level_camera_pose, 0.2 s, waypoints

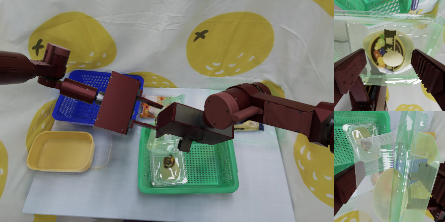R 14 568 260, -45 88 16, -89 -46 4, 72. L -32 568 324, 91 41 -12, 21 -19 96, 59. Camera 890, 0 86 52, 100 0 0
R503642315455588516411454504072 L492642331591541488521481596059

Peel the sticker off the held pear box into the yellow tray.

R502641315454587517412453503031 L492642331591541488521481596018
